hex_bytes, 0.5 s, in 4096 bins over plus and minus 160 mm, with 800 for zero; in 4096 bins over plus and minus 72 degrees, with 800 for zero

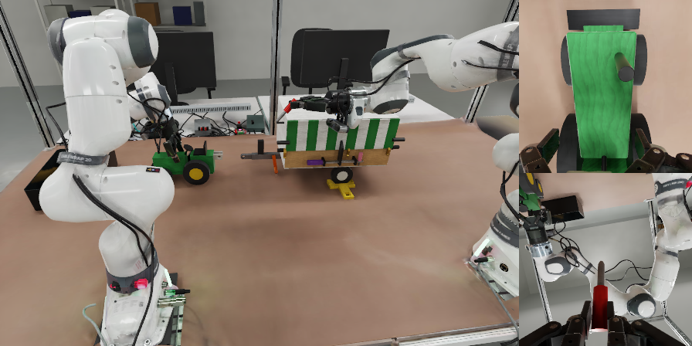R 109 317 916, -99 0 -16, 16 -13 -98, 18. L -330 617 1109, 24 97 1, -5 0 100, 83. Camera 723, 0 53 85, 100 -1 0

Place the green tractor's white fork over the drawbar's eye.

800800800800800800FFC8007FB80780080080000C
